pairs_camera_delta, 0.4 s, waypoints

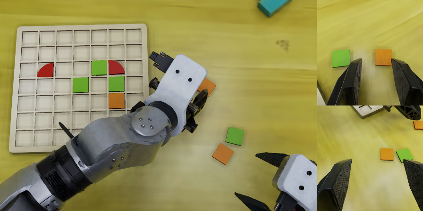R 130 101 637, -72 -25 65, 52 -81 27, 59. L 57 -32 715, 46 -42 78, 82 54 -19, 34. Camera 705, 0 -31 -95

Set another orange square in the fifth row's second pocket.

R: position x=+10 y=+5 z=-2 rotation rx=+0.1 ry=+0.0 rz=-0.1 grip=+1 | L: position x=+13 y=+5 z=+5 rotation rx=+1.0 ry=+0.2 rz=+0.9 grip=+1
